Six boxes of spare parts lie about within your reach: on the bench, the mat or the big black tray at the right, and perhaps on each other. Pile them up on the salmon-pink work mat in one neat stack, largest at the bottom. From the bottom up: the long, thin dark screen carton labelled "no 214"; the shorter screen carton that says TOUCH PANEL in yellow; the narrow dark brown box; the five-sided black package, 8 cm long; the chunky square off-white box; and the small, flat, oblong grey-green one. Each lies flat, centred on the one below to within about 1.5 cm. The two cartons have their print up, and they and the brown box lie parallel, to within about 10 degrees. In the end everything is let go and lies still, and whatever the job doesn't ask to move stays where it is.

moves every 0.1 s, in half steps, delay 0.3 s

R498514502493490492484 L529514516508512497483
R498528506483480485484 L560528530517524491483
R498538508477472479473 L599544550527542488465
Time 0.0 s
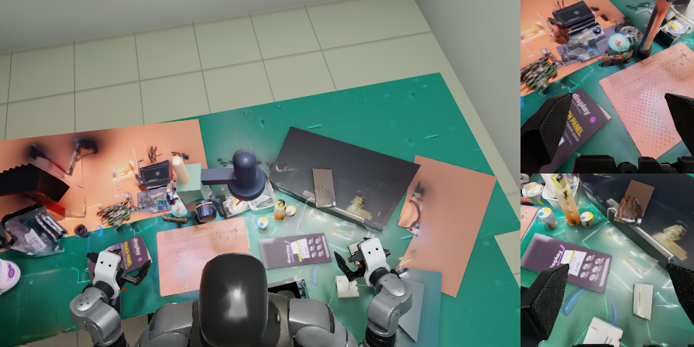C567 R555727296464560572590502543083e559719230 L419730290529559576594496467082e424727227

R498542508475470476481 L622554560533552486473
R496544508475468478473 L641560559531560492460e541536517
R496546508475466478482 L651562552526562496470e529526524
R496550508477466481471 L660560532516566507471
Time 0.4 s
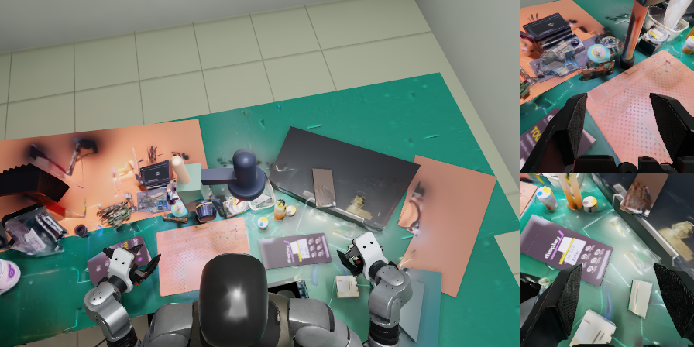C567 R554732298463571559584498555051e563714232 L433737298548545575586493449042e429733229

R497550510479464481479 L661560520509566515484
R495552512483460487475 L665560494494566530500
R495554512487456489484 L664558480486564539500
R495558512492454498500 L657554464477560549500
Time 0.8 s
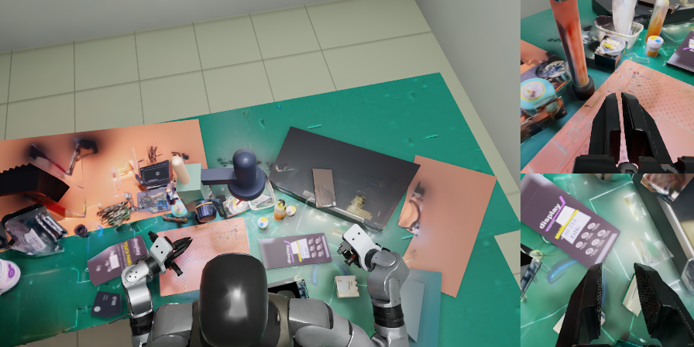C567 R554741299462584540570498571016e567709238 L458749305572539558562501422000e433738236

R495558512496452502500 L651552453473558554500
R493558512499454508500 L617546451475544549500
R495556510501454512500 L585540455480532539500
R496552508503458514500e495522546 L544526465485518521500
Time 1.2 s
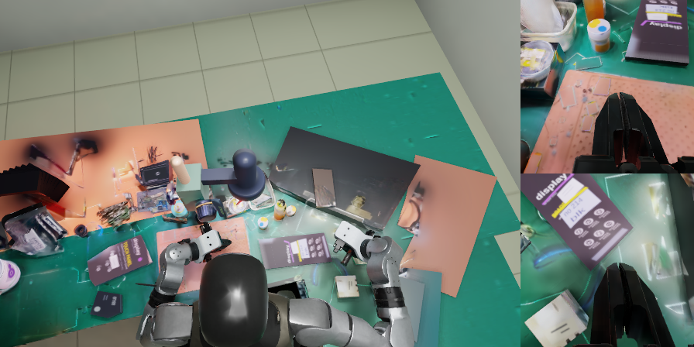C567 R552750302456586524549501587000e568708245 L485757303574563524528504404000e433739251

R496546506503460514500e491520550 L517512483493508510500
R498530498499476508500 L504502492
R496510498500488506500 L506496500
L506494502
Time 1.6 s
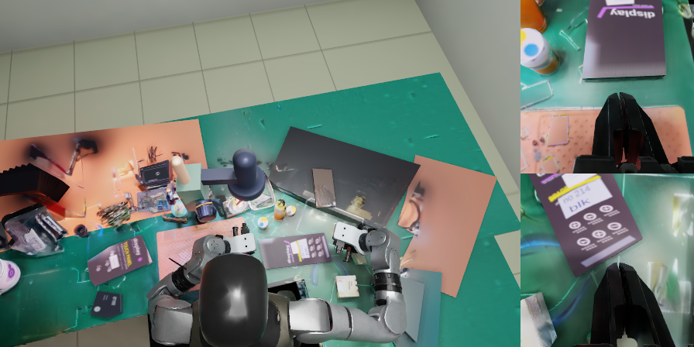C567 R551760304445583512525502597000e568712252 L494762297564576508514498401000e437739266

R498492506 L506494502
R498490508 L504494502
R498490508 L502494502
R498492506 L502494502
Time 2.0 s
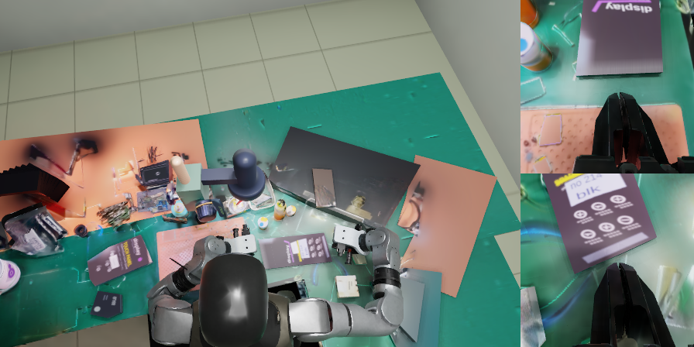C567 R551762303443582508520504598000e567713255 L494763297564577508514498401000e437739266

R498494506 L502496502
R500494506
R500496504
hold
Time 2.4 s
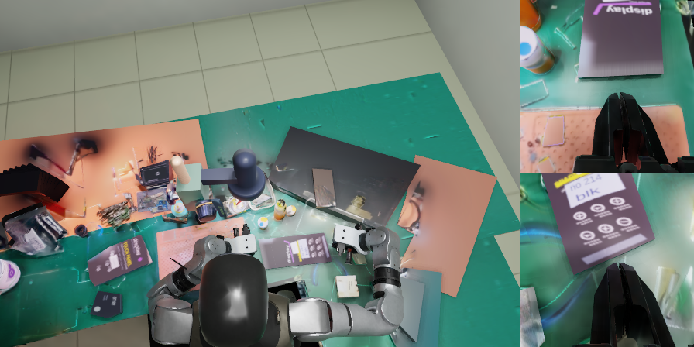C567 R551762303442581509520504598000e567713255 L495762297564576508514499401000e437738266

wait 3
R502510498500490498500 L512508497499496508500
R504520498500480496500 L526516496499494516500
R504532494498482496500 L522524495497494514500
R503540486494488496500 L506536494495494512500
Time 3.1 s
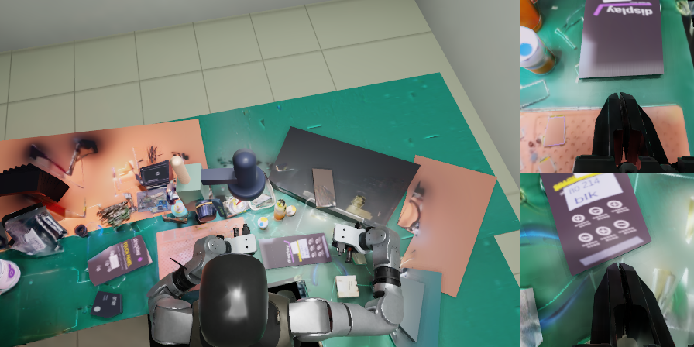C567 R551761304442581509519502598000e567714256 L495762297564577508514499401000e438738267

R501534488496494498500e499498510 L498530498498496506500
R501526492e501494510 L500522500
R500516494 L500512500
R496510494 L500506498
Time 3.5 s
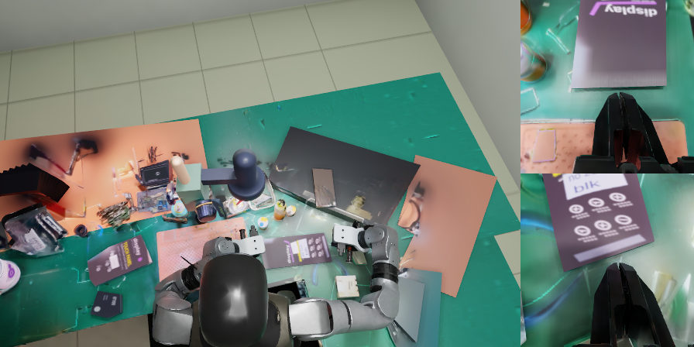C567 R551765304443582505510502599000e566715259 L498766296558581509517499401000e441739268

R496506496 L500504498
R498506496
R498506496 L498504498
R498506496 L500504498
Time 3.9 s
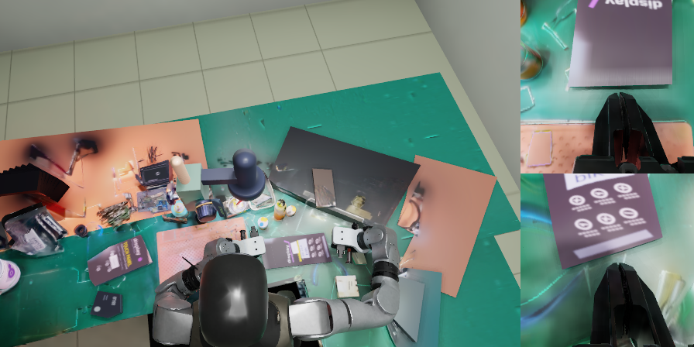C567 R551766304443582504510502600000e566714260 L498767297558581510517500401000e441739268

R498506494
R498506494
R498506496
R498506496
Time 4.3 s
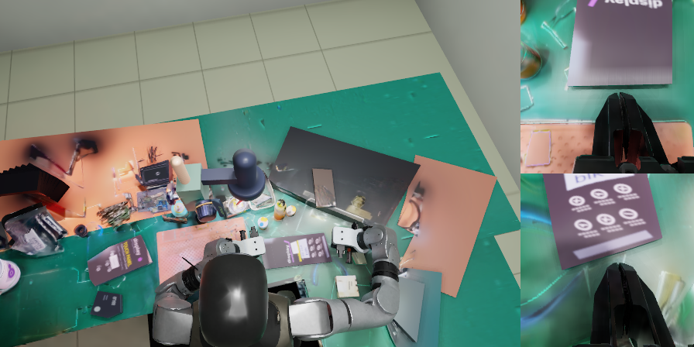C567 R551766304443582504509501600000e566714260 L498767296558581510517500401000e442739267

R494502496 L502502500
R490498495 L506504500
R490500493 L506504500
R494500496 L502504500
L498504500
L498504500
L498504500
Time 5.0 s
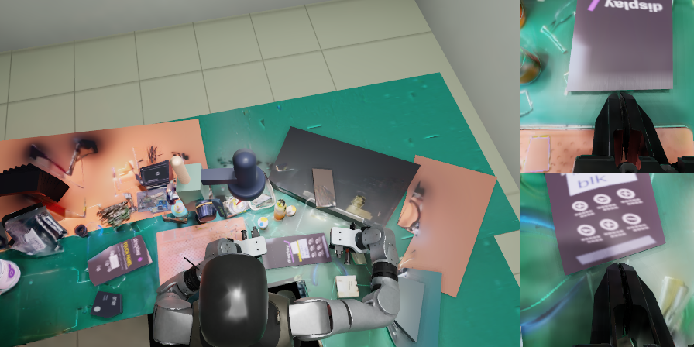C567 R550766303443582503509502600000e566714259 L499767297559580510517500401000e442740267

L498504498
L496504498
L496504498
R498500498 L500502500
R494500498 L504498500
R492498499 L506498498
R490498501 L508496497
R488498501 L510494497
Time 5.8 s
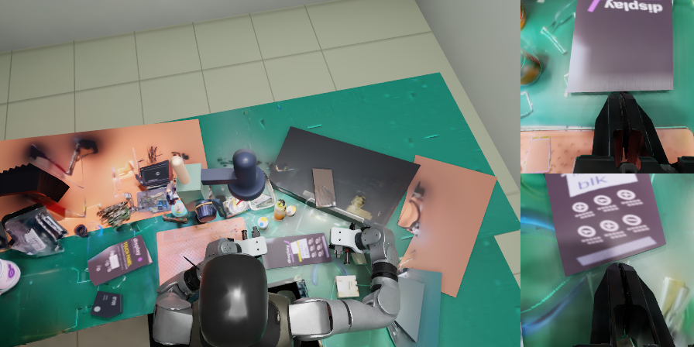C567 R550766303443582504509502600000e566714259 L499767297558581510517500401000e443739268

R486496501 L514492495
R486492501e506484502 L514488495
R486486501e506480502 L512482495
R482480499500496506500 L512472495
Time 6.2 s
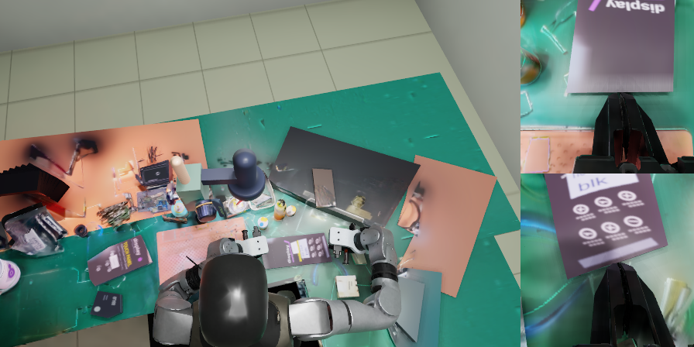C567 R549766303444583504511503599000e567713258 L500767297556582510519499402000e444739269

R484472503502496506500 L510462497502504496500
R484478503502496506500 L512470497502504494500
R484488503502496506500 L512480497502506494500e508500501
R486492505504496506500 L512486497502506494500
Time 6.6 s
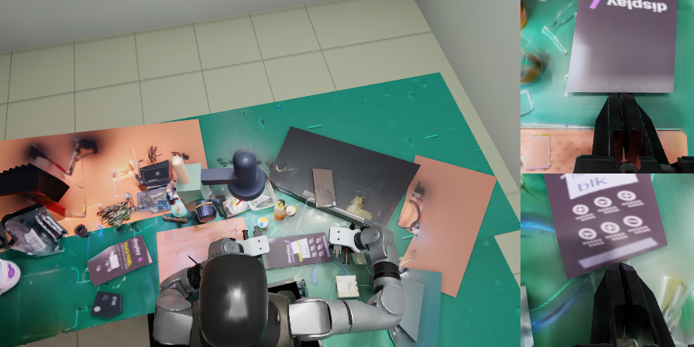C567 R550764303445584504511503599000e568710258 L500765297555583510520499402000e444739270

R486494503504496506500 L512486499502506494500
R486492505504496506500 L512488499502506494500
R486492505504496506500 L512488499502504494500
R488494503504496506500 L512490497502504496500
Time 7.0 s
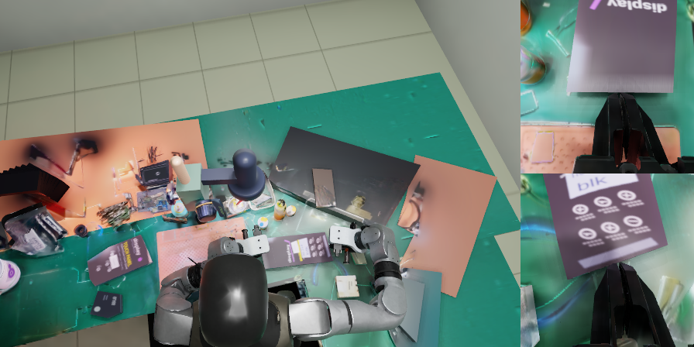C567 R550763303445584503511504599000e568709258 L500764296555583510520499402000e445738271

R488494503504496506500 L512490497502506496500
R488494503504496506500 L512490497502506496500
R488496503504498504500 L512488497502506494500
R488496503502498504500 L512490497502506494500
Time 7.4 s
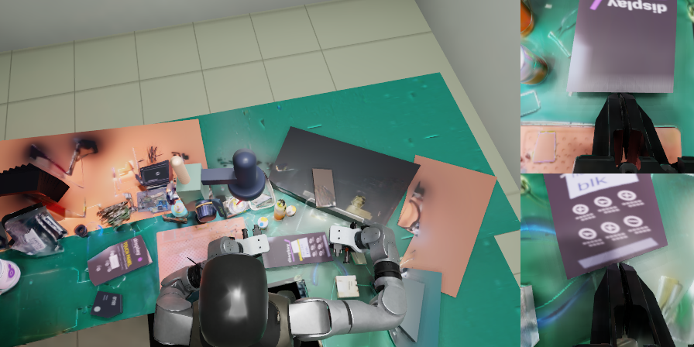C567 R549763303445584503511504599000e568709258 L500764297555583510520499402000e445738271

R456492499503494508500 L482486493505504488500
R424490497503490512500 L452484491505502482500
R392488493503488516500 L423480489507500478500
R384488491501488514500 L419474489510502473500
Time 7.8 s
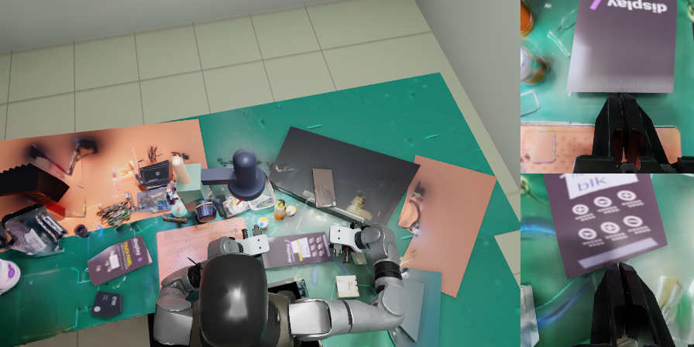C567 R548763303445583504511503599000e568709258 L498764296556582510520499402000e442739268

R379492484499488514500 L412472494511502479500
R379492486501488512500 L410472496509502487500
R377494482499486510500 L408472500508500493500
R375496480500484506500 L408478494506502492500
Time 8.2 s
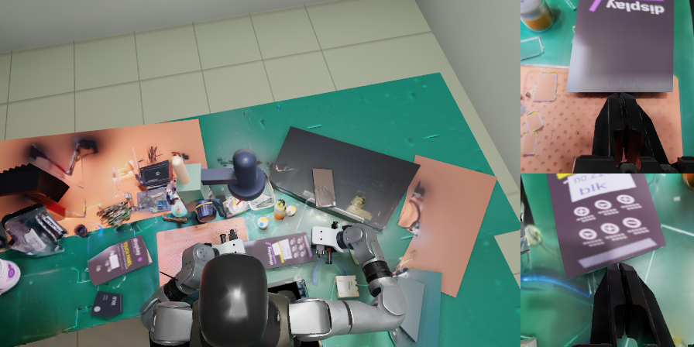C567 R531761302439580501505502600000e568710259 L482765293563576513524496403000e431738254

R375498476500484506500 L406484492504502494500
R376500472498484506500 L406484494504502496500e456452459
R376498472500482506500 L408486492504502498500e456448469
R376498472500480504500 L408486492502500500500
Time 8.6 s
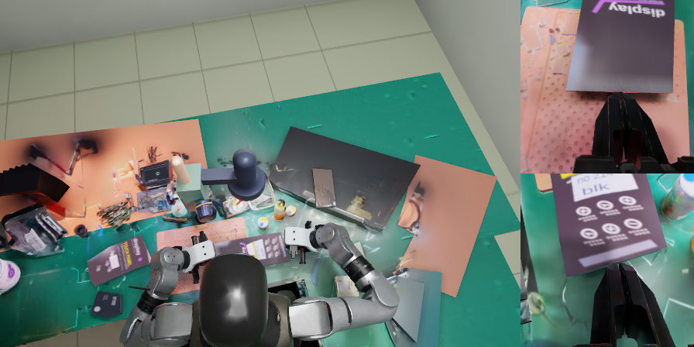C567 R512760302438578499501502600000e564715264 L463763293563576516528498404000e423732243

R377498474500482504500e424554555 L410486494502498498500
R377500472500482504500e415550553 L406486494502498500500
R391502475501482508500 L424494493502500500500e476460495
R411508478502484506500 L442502494502500498500e478462499
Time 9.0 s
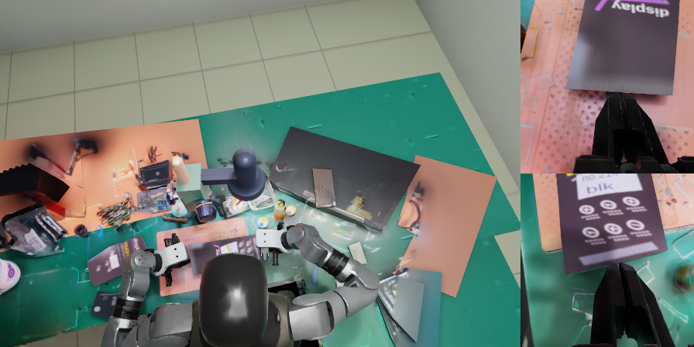C567 R493761300438578495496503600000e556723273 L444763291558579518532498405000e417725237

R441510486504488506500 L476506496502502494500
R464508494506492506500 L498508500502502492500
R474498494505490508500 L510500499502504494500
R474490494505490510500 L508496499502504496500e494490502
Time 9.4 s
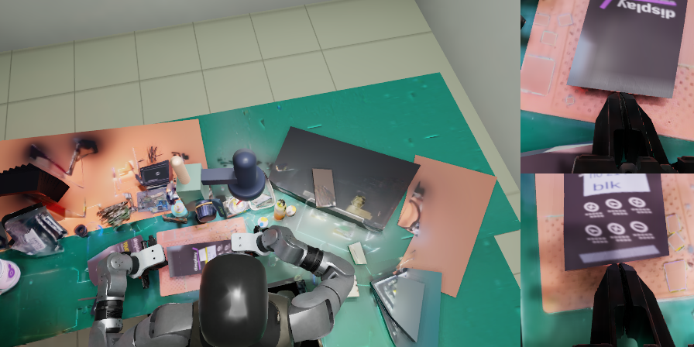C567 R480764297439578491492505600000e546728278 L430765290555581519534499406000e414720236

R474486492505490508500 L508494499502506496500e494490502
R474486492505492508500 L510492499502506494500
R474486492505492508500 L510490499500504494500
R474486492505492508500 L510490501500504494500
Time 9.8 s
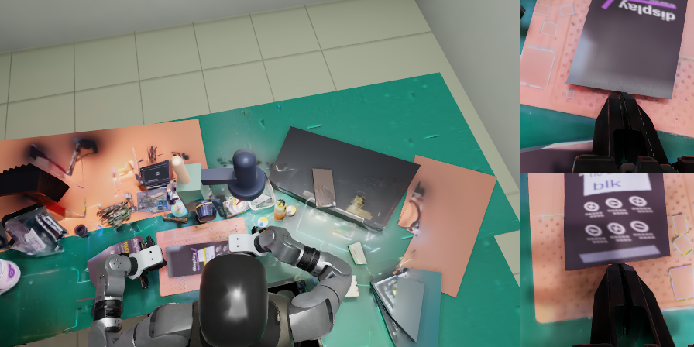C567 R480766297439578491491505599000e545729278 L430766290555581519534499406000e414719237

R474486492505492508500 L510490501502504494500
R474486492505492508500 L510490501502504494500
R474486492505492508500 L510488499502504494500
R474486492505490508500 L510490499502504494500
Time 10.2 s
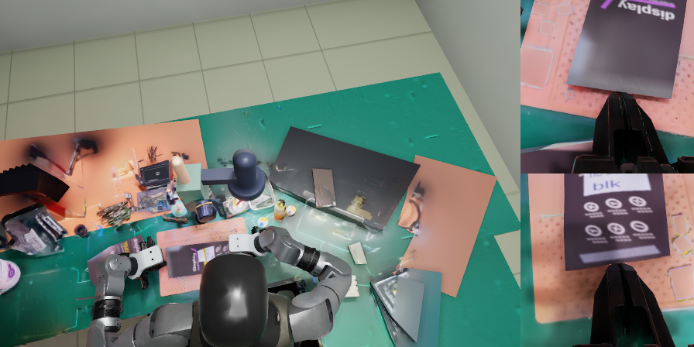C567 R480766297439579491491505599000e545729278 L430767290556581519534499406000e413719237

R490490495505490508500 L496482500502504494500
R508494501505492508500 L482476499502504494500
R516466503505494508514 L456454495495500510519
R521438509506500506505 L428436495488494529519e470418504
R565434520508522506523 L390442491476488557540e465394512
R602440530511542511520 L370458492472484570540
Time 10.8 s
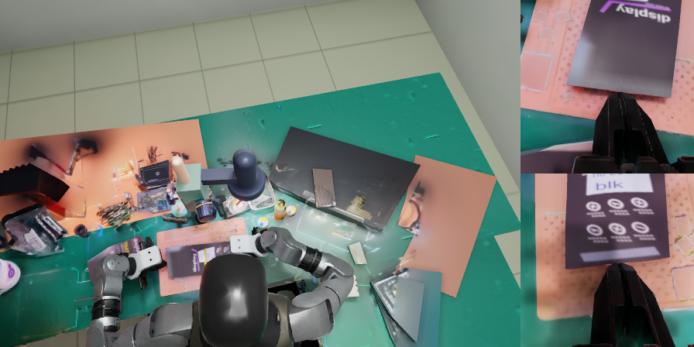C567 R481764297436576490488503599003e549727276 L429764289558580518531499405004e412715237

R634454540513560513540 L350480493476482571540
R629448550519562517532 L336494488478480567534
R629448576527572518540 L333508483483480547520
R632450596529580516531 L339516478486484533508e497490552
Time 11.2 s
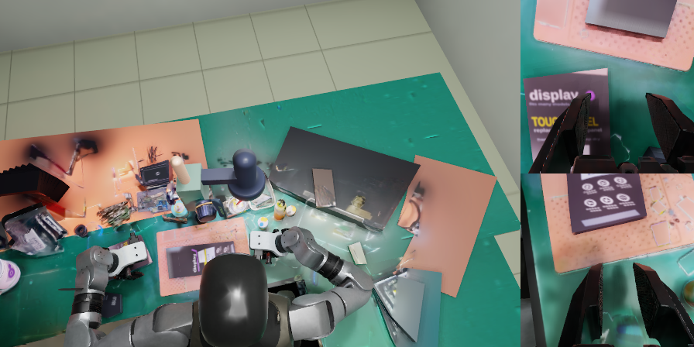C567 R499757299434575504510504599037e558724266 L409757286524597505537496407061e408703241

R627462612527590514518 L369518474489486521500e499510548
R619472618523594513505 L396520461487488515500
R607486619517596515500 L436512466489492509500
R599496618515596515500 L462500472490494507500
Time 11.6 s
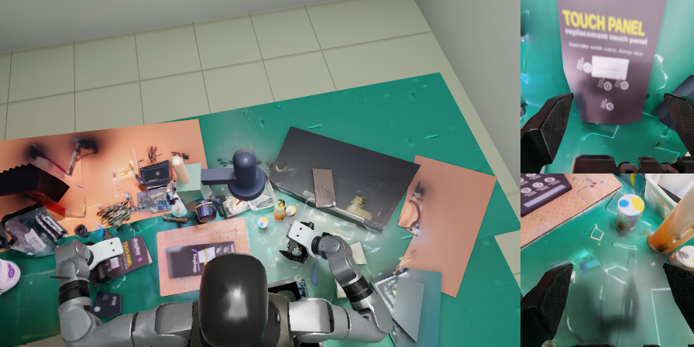C567 R521750312438565543554496584081e562723251 L384759287503600502545501411081e407701247

R587504614511594515500 L477492479492496505500
R581510607509590513500 L485490491498496506500
R571512583506572506500 L486488493500496506500
R556512562504556502500 L486488493500496504500
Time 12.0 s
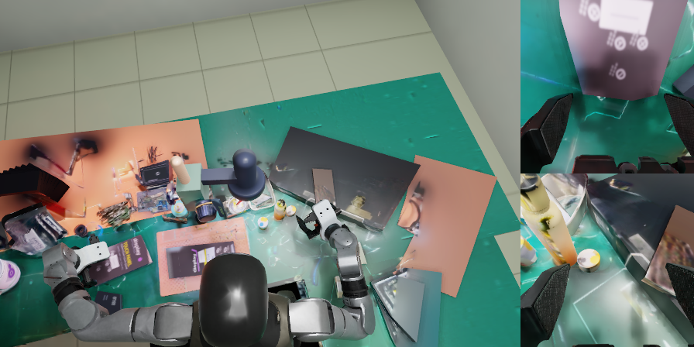C567 R536748333465552578591499542082e554731255 L378761284501600498546498411081e407703251

R536510532500532498500 L490486505
R517504513500514496500 L494492502
R508500502500504494500 L498500494
R502496504
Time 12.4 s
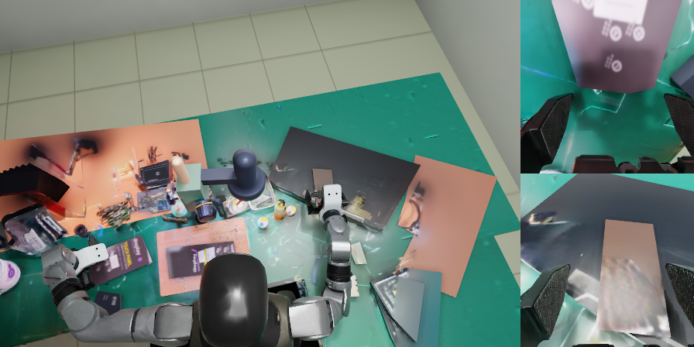C567 R545750345492549587600504507082e545736263 L377760283499600498547499412081e407703251

R500496504 L500496504
R500496504
R498496502
R494498502
